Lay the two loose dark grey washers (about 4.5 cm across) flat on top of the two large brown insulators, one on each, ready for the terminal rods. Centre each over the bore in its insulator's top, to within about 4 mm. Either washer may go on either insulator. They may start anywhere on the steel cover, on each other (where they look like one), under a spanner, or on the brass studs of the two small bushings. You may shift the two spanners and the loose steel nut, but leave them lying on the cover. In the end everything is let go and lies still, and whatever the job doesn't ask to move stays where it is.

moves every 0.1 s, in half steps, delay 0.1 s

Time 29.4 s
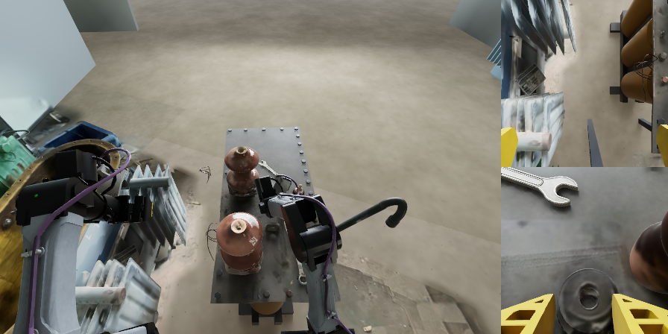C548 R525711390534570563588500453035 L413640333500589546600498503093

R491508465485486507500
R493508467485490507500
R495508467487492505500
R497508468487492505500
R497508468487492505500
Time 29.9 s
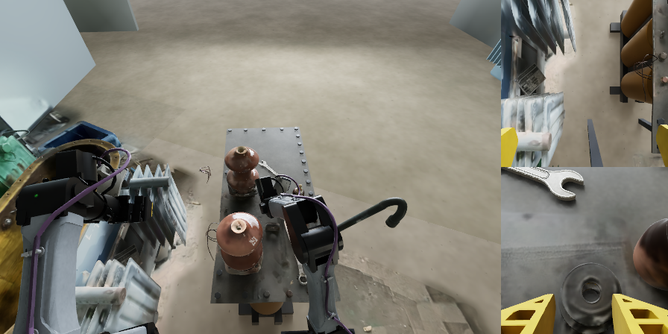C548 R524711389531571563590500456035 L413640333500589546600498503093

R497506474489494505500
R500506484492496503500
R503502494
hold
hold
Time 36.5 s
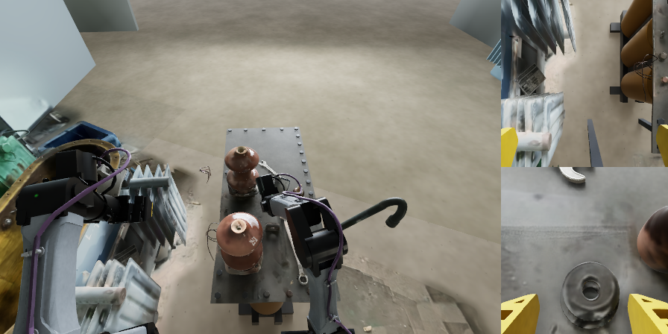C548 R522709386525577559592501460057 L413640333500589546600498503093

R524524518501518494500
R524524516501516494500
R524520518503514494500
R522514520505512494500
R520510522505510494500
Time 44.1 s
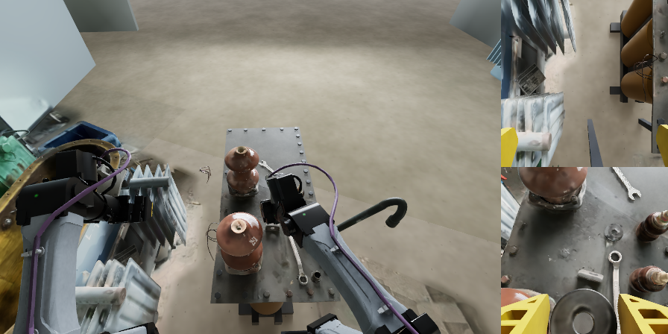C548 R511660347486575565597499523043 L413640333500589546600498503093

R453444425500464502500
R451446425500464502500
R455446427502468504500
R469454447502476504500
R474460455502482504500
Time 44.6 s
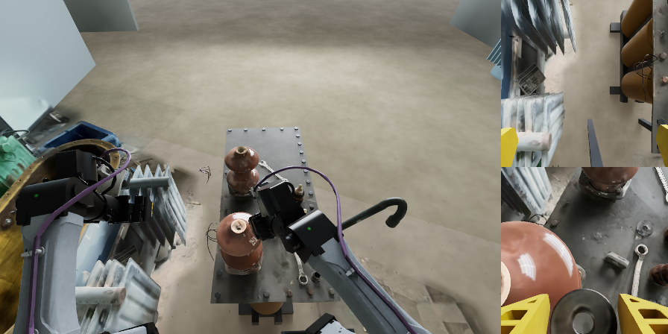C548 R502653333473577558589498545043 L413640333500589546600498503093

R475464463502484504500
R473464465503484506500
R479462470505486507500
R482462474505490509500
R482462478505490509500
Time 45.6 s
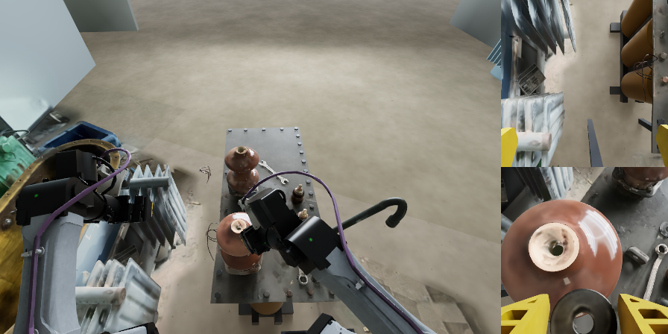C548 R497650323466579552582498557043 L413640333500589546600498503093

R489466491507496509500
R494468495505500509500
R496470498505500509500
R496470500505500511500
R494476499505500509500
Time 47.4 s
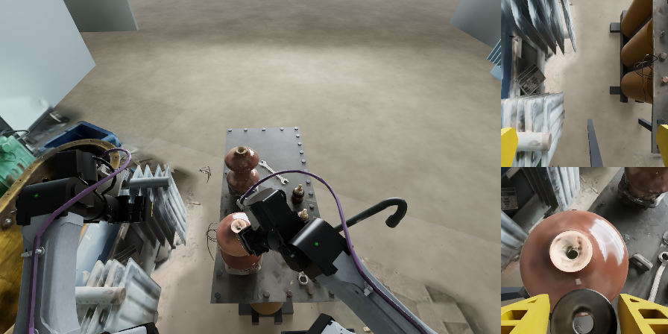C548 R495646322461575553581499559043 L413640333500589546600498503093

R456518540498498498500
R458518540
R462512536
R473506527
R478508524
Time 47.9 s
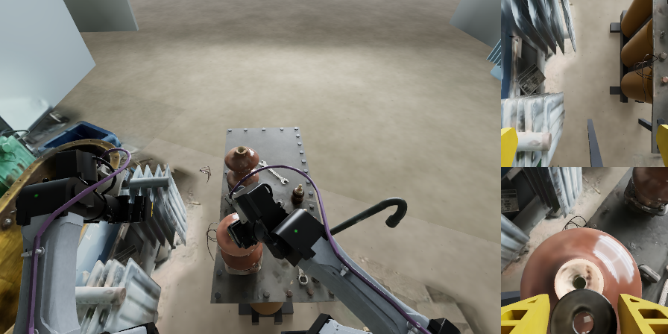C548 R488649327461576552580500560043 L413640333500589546600498503093

R482510522502500500500
R482516520
R482518520
R486518517
R489526513
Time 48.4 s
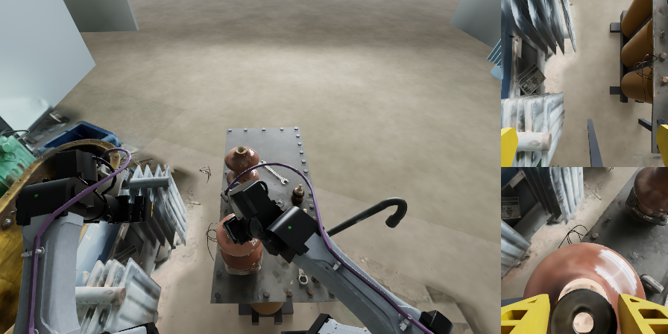C548 R485648330460574553580500560043 L413640333500589546600498503093

R491530509
R493530507
R497534506497500494500
R499536506495500493500
R500536504495500493500
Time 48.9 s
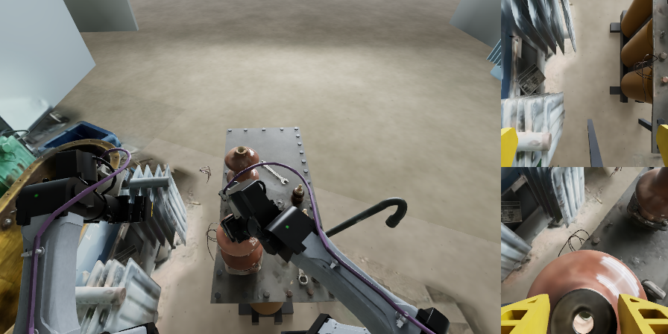C548 R484648331458573554579500561043 L413640333500589546600498503093

R502534504495500493500
R502534504495500491500
R502528502495500493500
R502518504496500496500
R502510502
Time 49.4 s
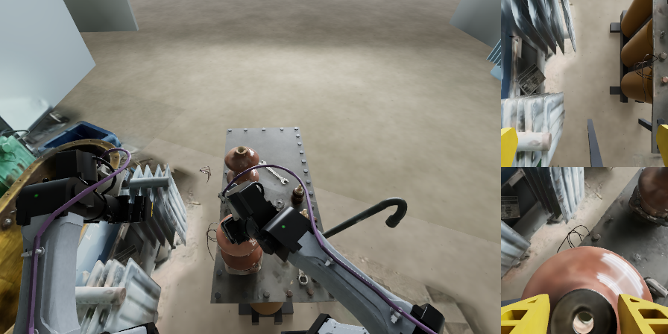C548 R483652331460575553579500561043 L413640333500589546600498503093

hold
hold
hold
R500502500500500498514
R500500500500500498514
R502500500500500498509
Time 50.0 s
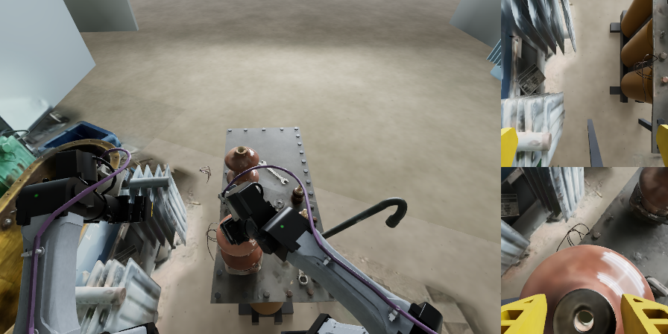C548 R483653331460575552579500561051 L413640333500589546600498503093

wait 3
R500492498
R500486498
R509472511500504500500
R518458520498508500500
R534460542498516500505
R551472555496522498505
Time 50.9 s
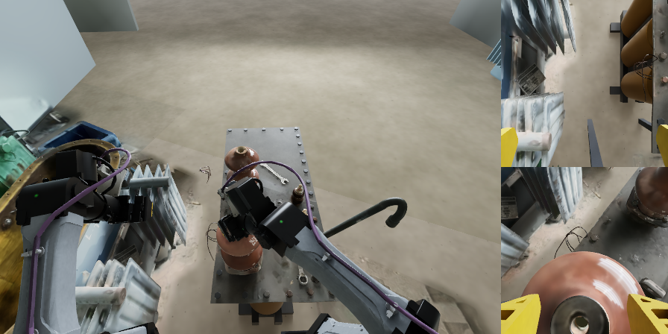C548 R484649334461575553581500559057 L413640333500589546600498503093

R546490543494518495500
R544508541494518495500
R544516545494520497500
R553520557496526498500
R538516546498520500500
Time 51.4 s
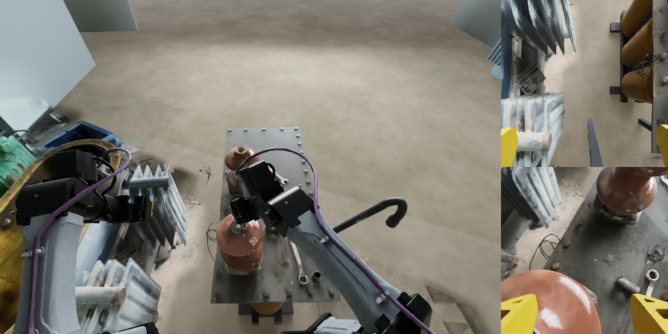C548 R493650344471577557589499546060 L413640333500589546600498503093

R532520547500520502500
R533524553504524504500
R542538564502528502500
R546554567502532502500
R546556567502534502500
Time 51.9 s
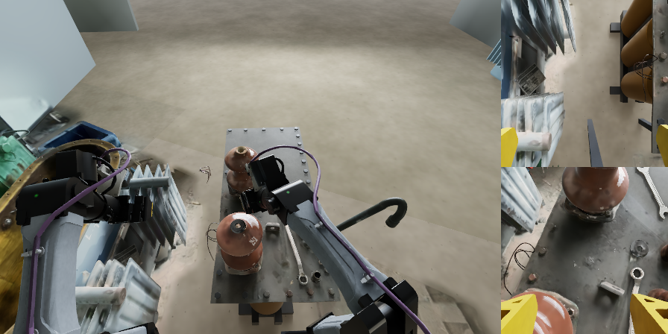C548 R500656354479578558594500535060 L413640333500589546600498503093

R548556565506538501500
R537534552508530501500
R537538552508532501500
R541542554508534501500
R546558559508538499500
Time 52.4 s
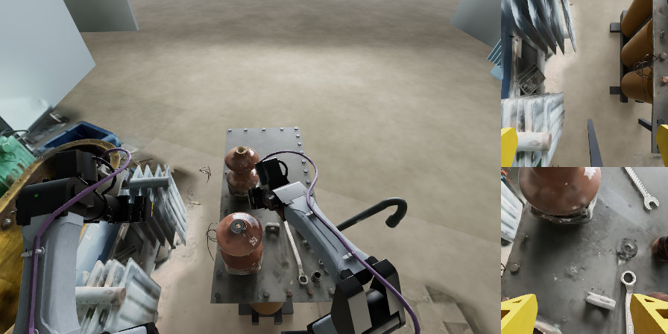C548 R506667363487579561598500520060 L413640333500589546600498503093

R549570557506540499500
R547570557508540499500
R547566557512540499500
R540542546512532499500
R538544542512534499500
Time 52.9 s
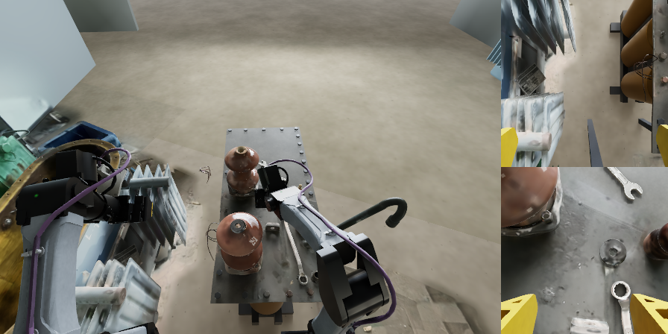C548 R512682371499579562600499503060 L413640333500589546600498503093

R538546544512534499500
R540560542512536499500
R539552532508532497500
R535542528508530497500
R531528527510526497500
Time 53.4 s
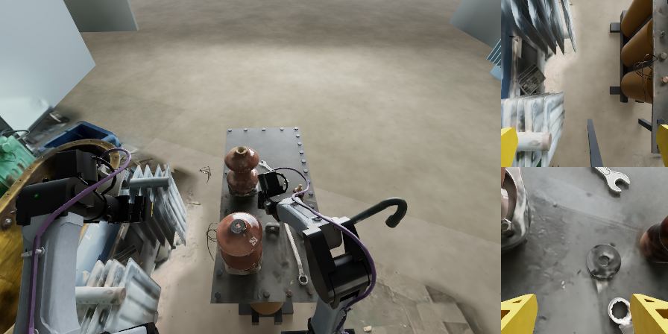C548 R516694377508577563599499489060 L413640333500589546600498503093

R532528525510524499500
R532530519508524497500
R531528515506522497500
R527524513504520496500
R525518509504518496500
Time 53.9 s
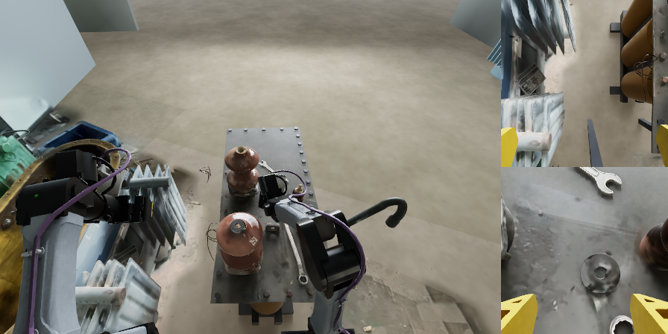C548 R518699381512575565598500482060 L413640333500589546600498503093

R525516507504516496500
R527516507504516496500
R527522507502518496500
R528522505500518496500
R526518503500516496500
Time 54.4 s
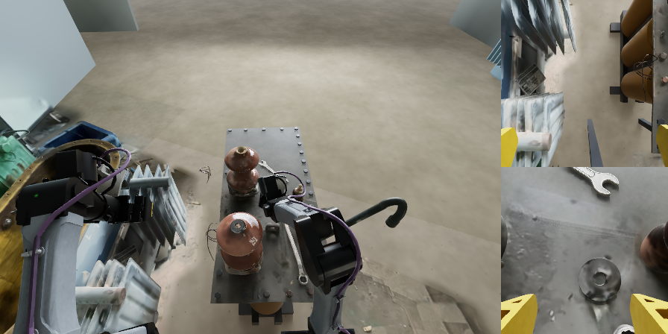C548 R518701382514574566598501478060 L413640333500589546600498503093

R524508502502514496500
R522504502502512496500
R522504502503512494500
R522506500503512494500
R518506500500510496500
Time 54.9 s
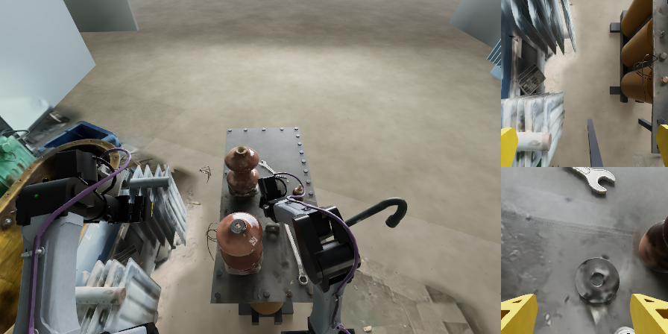C548 R519702382516574566597500476060 L413640333500589546600498503093

R514506497500506498500
R508504497
R502502498
hold
hold
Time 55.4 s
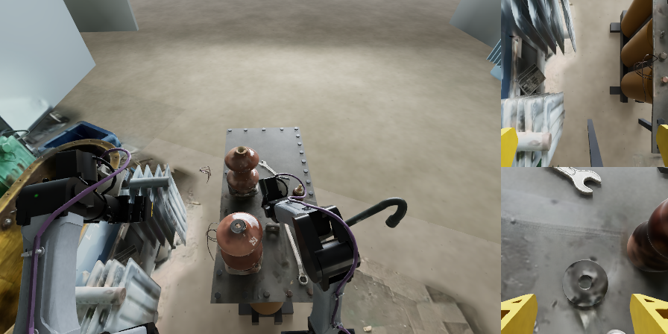C548 R522703382520573565596499472060 L413640333500589546600498503093

hold
R499508506
R501516514502500500500
R502526520504500502500
R506526525506498503500
R505520527508498503500
R500514522508498505500
R497514514504496502500
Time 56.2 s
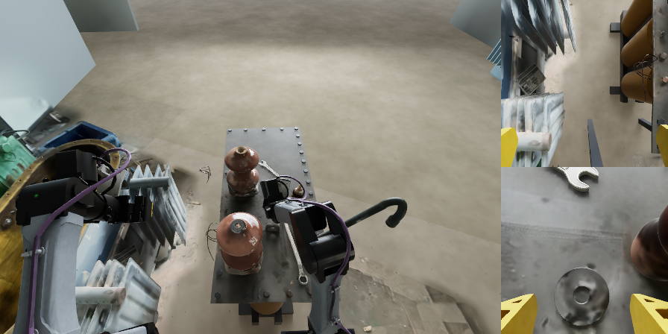C548 R523708385521572566595500470060 L413640333500589546600498503093

R493514507
R496516504498494502500
R496518502496494502500
R496518500496494502500
R494516497496494502500
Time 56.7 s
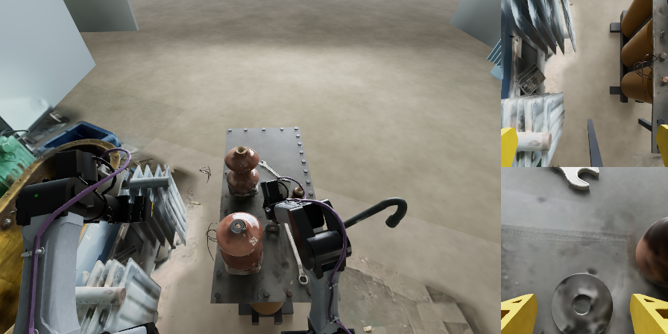C548 R524711386521572566595500470060 L413640333500589546600498503093

R494512499496494502500
R492508499496494502500
R492508499498494502500
R492504499498494502500
R492504501498494502500
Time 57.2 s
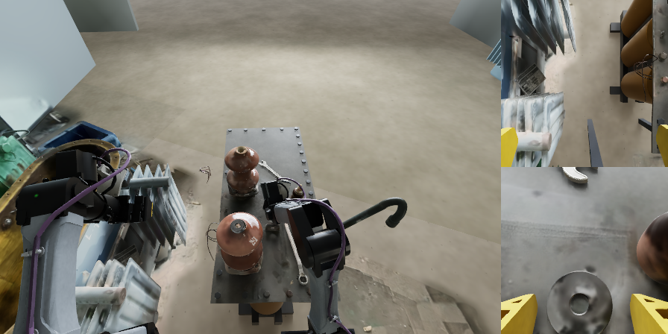C548 R524712386521573565595499470060 L413640333500589546600498503093

R494504499498494502500
R492504499498494502500
R494504499498494502500
R494504499
R496504500
R496504498
R498504498
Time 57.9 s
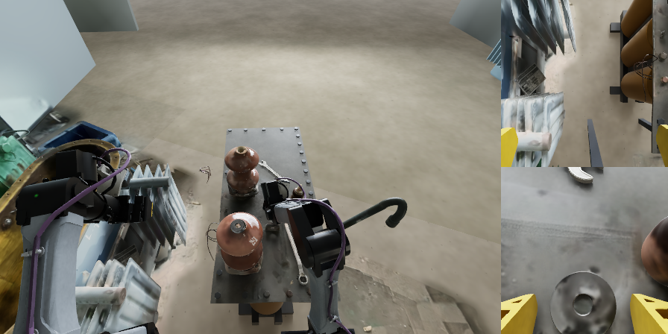C548 R523712386520573566596500472060 L413640333500589546600498503093

R498504498
R498504498
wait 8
R500502498498500500495
R500502498498500500495
R500502498498500500493
R500502498498500500493
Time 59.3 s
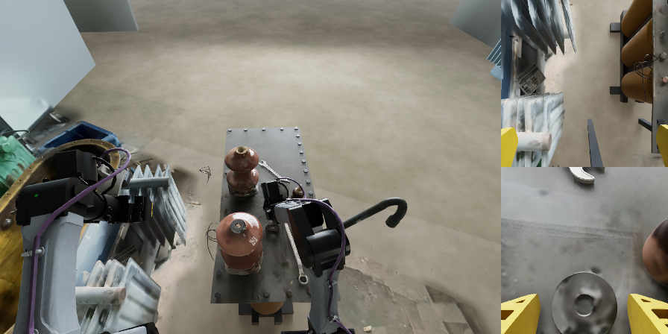C548 R523712386519573566596500472055 L413640333500589546600498503093

R500502498498500500493
R500502498498500500493
R500502498498500500493
R500502498498500500493
R500502498498500500493
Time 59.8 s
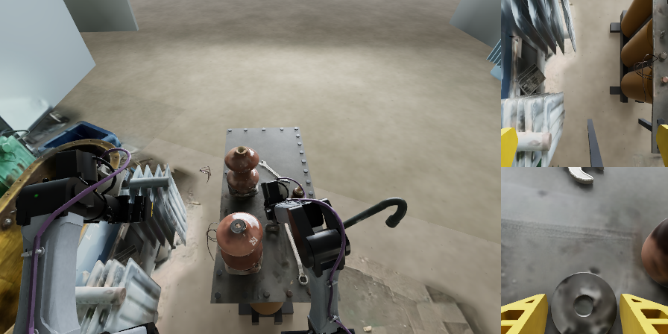C548 R523712386520573566596500472045 L413640333500589546600498503093

R500502498498500500495
R498502498498500500495
R498492504502500500506
R499484508506500501500
R498460520514502501500
R495436530522502504500
R494404536528502505500
R492372539534500505500
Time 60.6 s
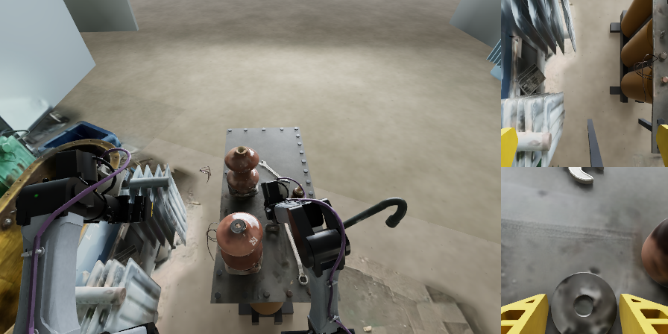C548 R523712387519573566596500472045 L413640333500589546600498503093

R489332535534496503500
R491338533534496503500
R493358531532498503500
R494358520526494501500
R487344505519486496500
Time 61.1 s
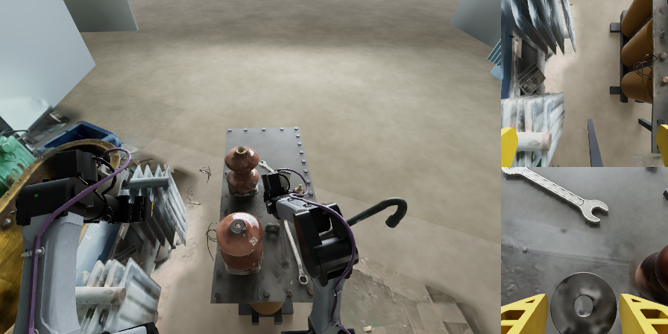C548 R522700389517569570596504474045 L413640333500589546600498503093

R487348507520486496500
R481316506524480496500
R487354505522486496500
R476348498519476496500
R464332494519466494500
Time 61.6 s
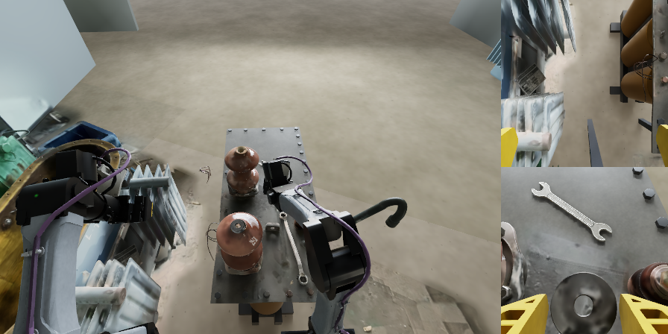C548 R520684388512569572598502482045 L413640333500589546600498503093

R468348497519470496500
R452334497522464496500
R440336494520458496500
R448364495520464498500
R436362502520460500500
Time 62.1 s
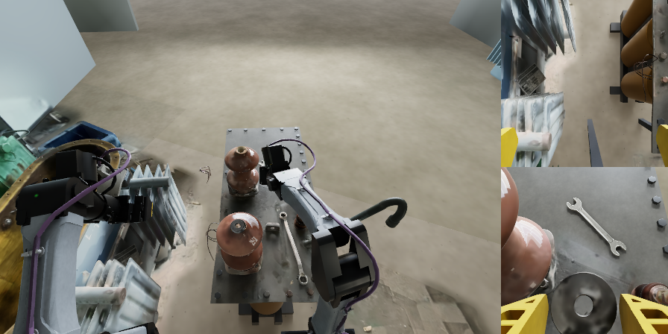C548 R513667389498569573600501502045 L413640333500589546600498503093

R423368504518456500500
R420374512520458500500
R428404515518464502500
R447450509510472499500
R461466508506480497500
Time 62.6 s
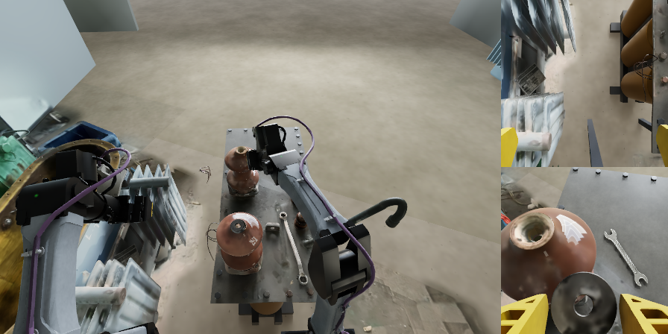C548 R501650391481565574597502523045 L413640333500589546600498503093

R465458509510484499500
R467444509516486502500
R469440509518486502500
R471440511518488502500
R471444513518488502500
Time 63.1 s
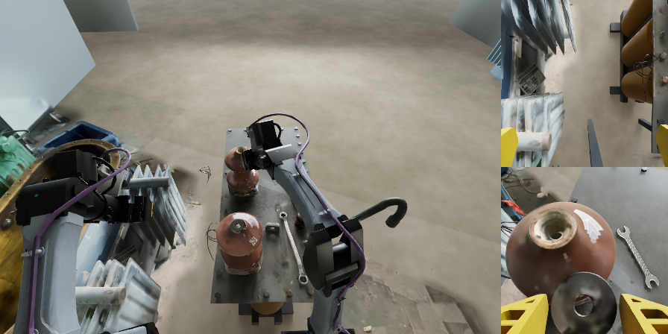C548 R497651392476568570595502531045 L413640333500589546600498503093

R473448513518490502500
R477450510518492502500
R481450508518494502500
R485448509518494502500
R487446509520496502500
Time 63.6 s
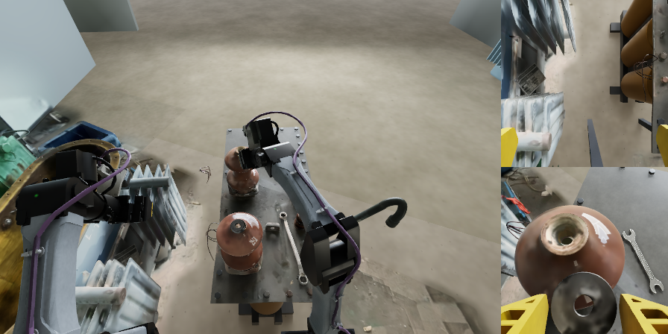C548 R495651392474568568594502534045 L413640333500589546600498503093

R487448511520496502500
R487450509520496502500
R489450511518498504500
R493452511518498504500
R497458510516500504500
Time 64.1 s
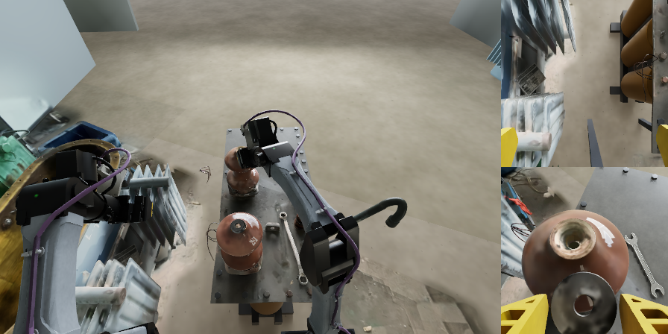C548 R493648393473567570593501536045 L413640333500589546600498503093

R502474504510500503500
R502484498
R502488496
R505490494
R505492494
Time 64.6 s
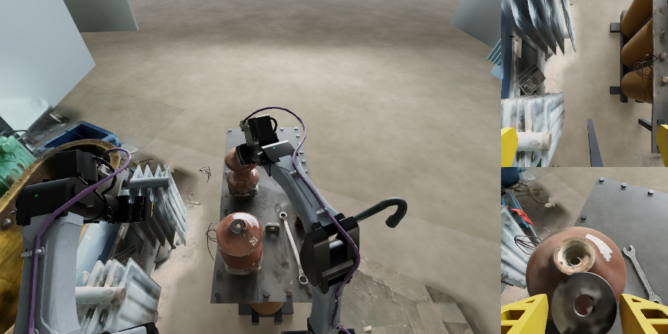C548 R492645394472563573593500536045 L413640333500589546600498503093

R505492494
R505494494
R502500496
R502506498
R502510500
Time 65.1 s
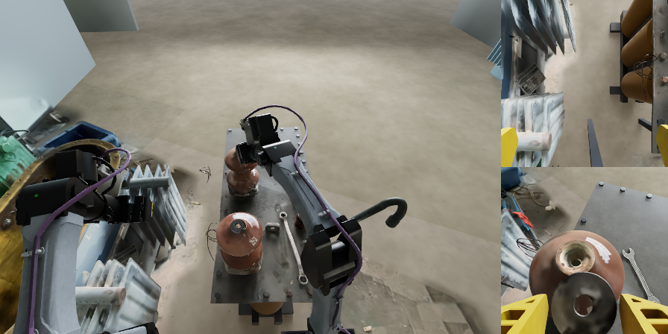C548 R493643394471561574593500536045 L413640333500589546600498503093

R502510500
R502510500
R502510500
R502510500
R502510500
R502510500
R498510504
R493510507
R486514523
R476518538
R469522549
R467532549496498498500
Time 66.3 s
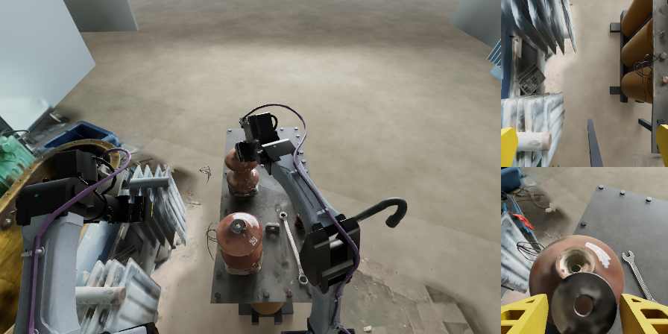C548 R492642396471560574593500537045 L413640333500589546600498503093

R468538539494498497500
R475532528494498497500
R478528522494498497500
R480528520494498497500
R480532522494498497500
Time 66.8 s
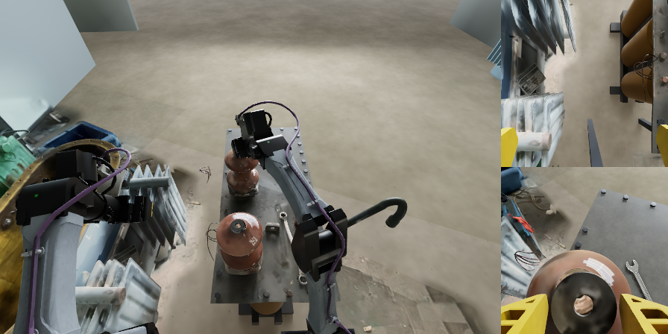C548 R488644402470560574593500537045 L413640333500589546600498503093

R480536520492498497500
R480540516492498497500
R483542512494498497500
R483538508494498497500
R485538509494498497500
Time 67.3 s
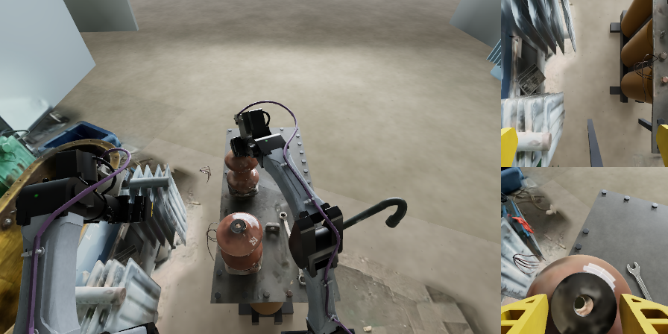C548 R487646404470560574593500537045 L413640333500589546600498503093

R485538509
R487538509
R485538509
R485534509
R485532509
R487532511
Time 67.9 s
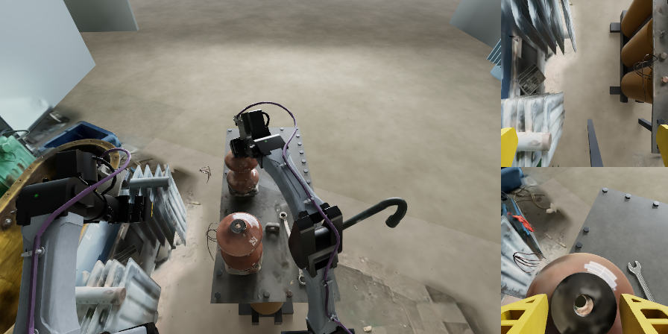C548 R487647404470561573593500538045 L413640333500589546600498503093

R491526509
R497512506
hold
R502494502
R502494500
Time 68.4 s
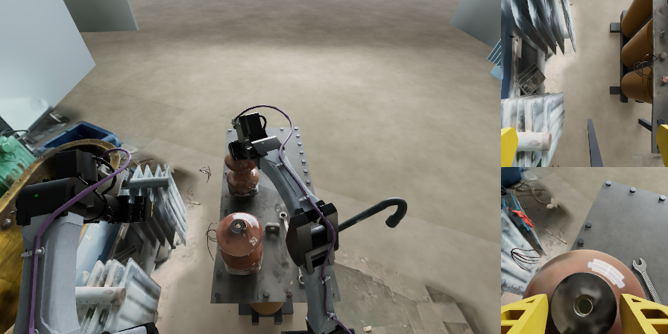C548 R485651405470563572592500538045 L413640333500589546600498503093

R502494500
R502496500
R502496500
R502496500
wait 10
R500496500500500500514
R500496500500500500514
R500498500500500500509
hold
hold
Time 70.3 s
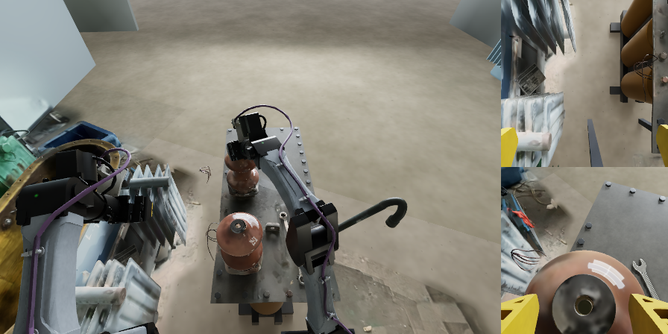C548 R485651405470563572592500538058 L413640333500589546600498503093

hold
R500492500
R500486500
R505474490
R510472479
R521470452494500497500
R529458429494500497500
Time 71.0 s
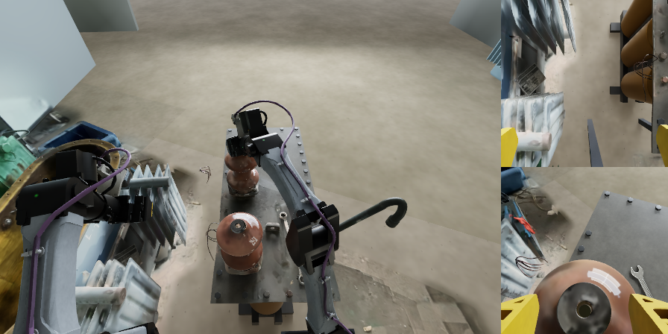C548 R485646405469561574592500538058 L413640333500589546600498503093

R532452423
R531446427
R526456442
R521482454
R516498461494500497500
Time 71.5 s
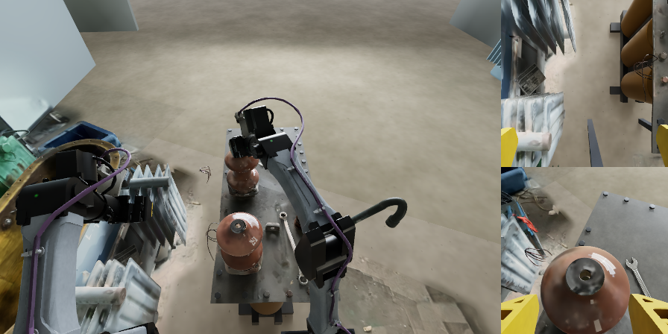C548 R489638396469560574592500538058 L413640333500589546600498503093

R516502463492500497500
R516494461494500497500
R516484461
R516482459
R515486465
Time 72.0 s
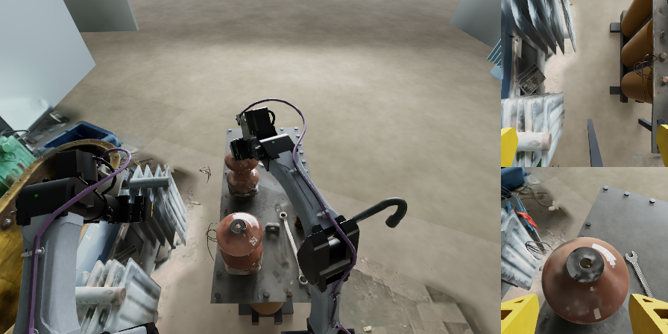C548 R490638393470561573592500538058 L413640333500589546600498503093

R513492469
R511496475
R510498477
R510498477
R510498477
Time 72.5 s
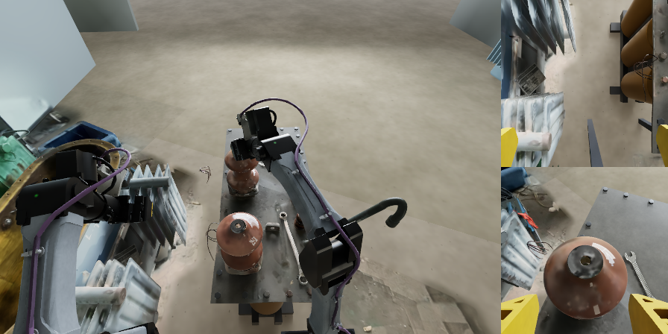C548 R491637391470561573592500538058 L413640333500589546600498503093

R508496481
R505494486
R503496494
R502504498
R500506500
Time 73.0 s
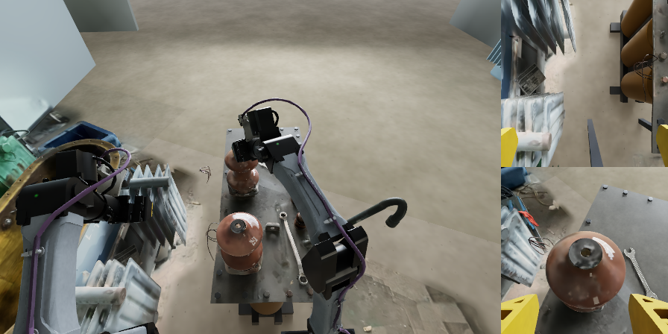C548 R492636389470562573592500538058 L413640333500589546600498503093

R500506502
hold
hold
hold
hold
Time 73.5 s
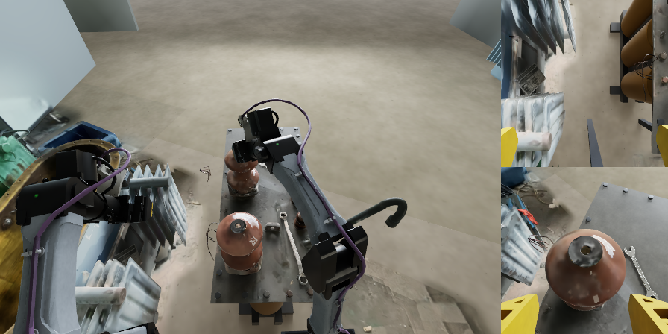C548 R492636388470562572592500538058 L413640333500589546600498503093

hold
hold
hold
hold
hold
